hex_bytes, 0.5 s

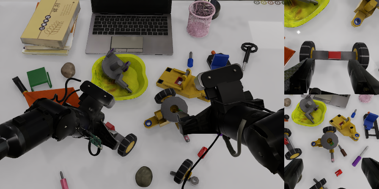R 129 502 304, -22 74 64, 95 0 32, 89. L -100 636 335, 28 88 39, 79 2 -62, 49. Camera 726, 0 83 56, 100 0 0

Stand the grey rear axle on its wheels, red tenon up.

80080080080080080000D7FA7FD805800800800765
